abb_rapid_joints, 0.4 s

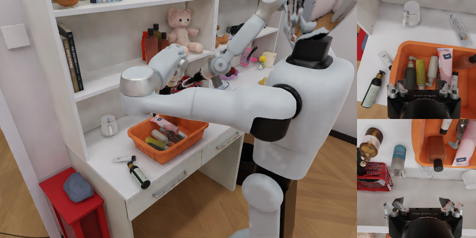R joints 65 66 -129 113 -31 -22 -32, 619 -218 271, 80 -3 -60, 3 100 -2, 86. L joints -26 -60 64 -92 -162 19 -79, 556 43 242, 33 -2 -94, 5 -100 3, 75. Camera -159 778 835, 54 -66 -53, -78 -63 0
T_ROB_R: MoveAbsJ [65.3,65.9,-128.6,112.9,-30.8,-22.5,-32.1], vmax, fine, tool0;
T_ROB_R: g_MoveTo 85.9;
T_ROB_L: MoveAbsJ [-25.7,-60.2,64.1,-92.5,-162.5,19.4,-78.6], vmax, fine, tool0;
T_ROB_L: g_MoveTo 75.3;

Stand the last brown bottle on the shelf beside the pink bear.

T_ROB_R: MoveAbsJ [58.7,67.1,-126.4,112.4,-31.5,-22.3,-32.1], vmax, fine, tool0;
T_ROB_R: g_MoveTo 86.8;
T_ROB_L: MoveAbsJ [-26.7,-60.2,65.4,-92.5,-163.0,19.1,-77.7], vmax, fine, tool0;
T_ROB_L: g_MoveTo 73.8;
